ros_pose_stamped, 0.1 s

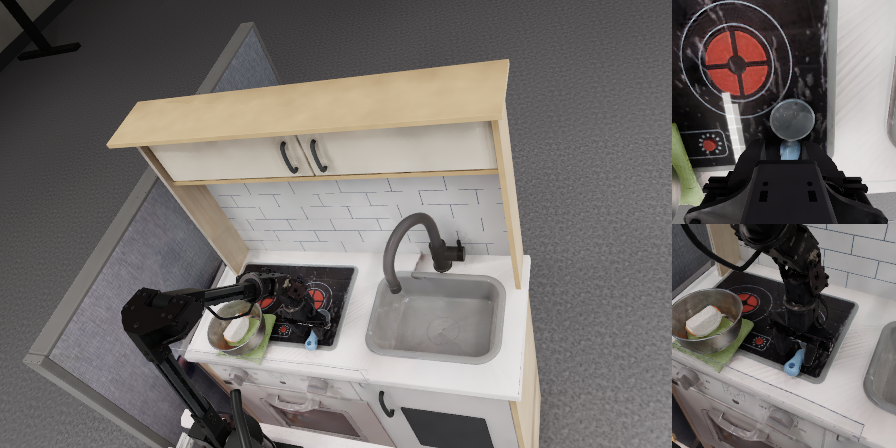R 254 -23 93, 0 0 -100, -5 -100 0, 34. Camera -185 -508 952, 57 42 -70, 28 -91 -31
pose: {position: {x: 0.2537, y: -0.0230, z: 0.0926}, orientation: {x: 1.000, y: -0.025, z: 0.002, w: 0.001}}
gripper: {position: 0.0338}

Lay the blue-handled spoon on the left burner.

pose: {position: {x: 0.2532, y: -0.0219, z: 0.0849}, orientation: {x: 1.000, y: -0.023, z: -0.001, w: 0.000}}
gripper: {position: 0.0345}
